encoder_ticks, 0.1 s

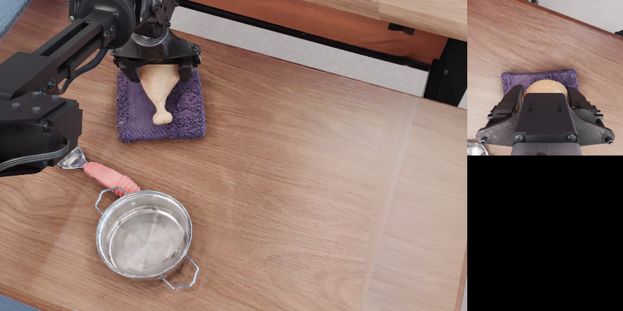R joints 9 35 -9 5 49 -17, 444 66 48, 24 8 -97, 35 -94 1, 51. Camera 29 -187 620, 50 19 -85, 36 -93 0
2147,2448,1940,2100,2611,1855,51

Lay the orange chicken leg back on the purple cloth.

2147,2466,1938,2103,2605,1856,10
